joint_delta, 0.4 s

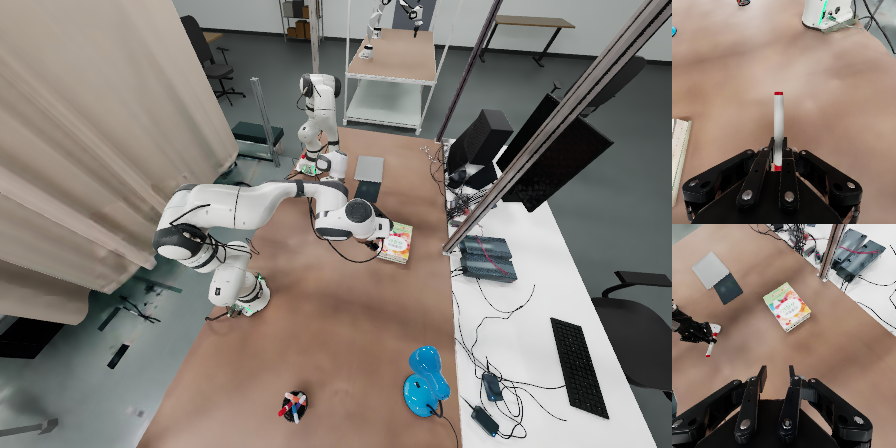R joints 12 -14 7 -123 21 122 -42, 490 -281 377, 11 34 -93, 80 -58 -11, 40. L joints -14 12 -50 -140 -42 170 83, 263 15 143, -4 -49 -87, -98 20 -7, 15. Camera 477 -759 1137, -14 57 -81, 97 24 0

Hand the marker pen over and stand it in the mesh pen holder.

R547497504459572547365500 L614572409559369535636485
